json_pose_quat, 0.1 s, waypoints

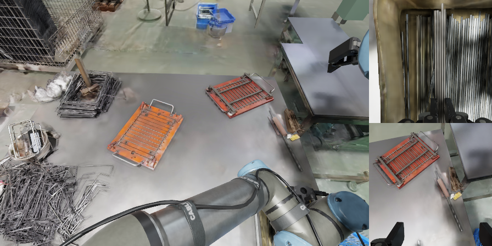R 544 -421 485, 47 -9 -88, -19 -98 0, 88. L 271 -376 50, 4 1 -100, -3 -100 -1, 12. Camera 159 -50 768, 60 4 -80, 6 -100 0
{"right": {"position": [0.544, -0.421, 0.485], "rotation": [0.022, 0.965, -0.091, 0.245], "gripper": 0.088}, "left": {"position": [0.271, -0.376, 0.050], "rotation": [0.007, -1.000, 0.016, -0.021], "gripper": 0.012}}

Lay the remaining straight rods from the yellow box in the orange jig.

{"right": {"position": [0.543, -0.421, 0.485], "rotation": [0.022, 0.965, -0.091, 0.246]}, "left": {"position": [0.280, -0.365, 0.133], "rotation": [0.009, -1.000, 0.016, -0.020], "gripper": 0.000}}
